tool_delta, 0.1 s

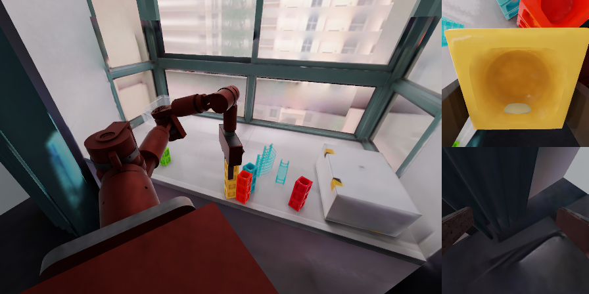R 690 688 -108, 65 65 40, 53 0 -85, 94. L 32 461 524, 1 100 0, 20 0 -98, 46. Base. Head 58 33. Camera 589, 0 55 84, 100 0 0

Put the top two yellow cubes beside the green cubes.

R500500500 L500500500500500500488 B500500500 E499500
